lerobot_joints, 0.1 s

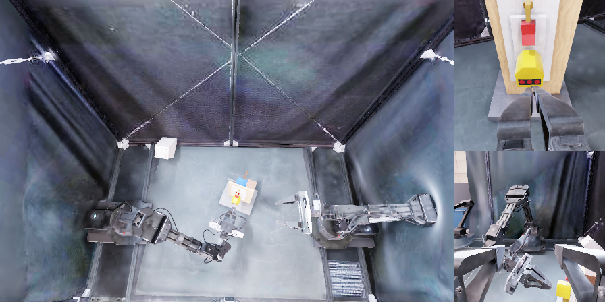R joints 0 -56 68 -2 -16 1, -6 -174 313, -2 100 4, 100 2 1, 58. L joints -19 34 7 78 82 -131, 48 -12 118, 92 -31 -24, -31 -95 1, 0. Camera -219 18 1251, 44 0 -90, 2 -100 1
{"right_j1.pos": -0.1, "right_j2.pos": -56.3, "right_j3.pos": 68.2, "right_j4.pos": -1.5, "right_j5.pos": -15.6, "right_j6.pos": 1.2, "right_grip.pos": 99, "left_j1.pos": -19.5, "left_j2.pos": 34.1, "left_j3.pos": 6.8, "left_j4.pos": 78.0, "left_j5.pos": 82.0, "left_j6.pos": -130.5, "left_grip.pos": 0}

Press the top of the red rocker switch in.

{"right_j1.pos": 0.0, "right_j2.pos": -56.3, "right_j3.pos": 68.2, "right_j4.pos": -1.5, "right_j5.pos": -15.6, "right_j6.pos": 1.2, "right_grip.pos": 100, "left_j1.pos": -18.8, "left_j2.pos": 33.5, "left_j3.pos": 7.8, "left_j4.pos": 79.0, "left_j5.pos": 80.8, "left_j6.pos": -130.8, "left_grip.pos": 0}
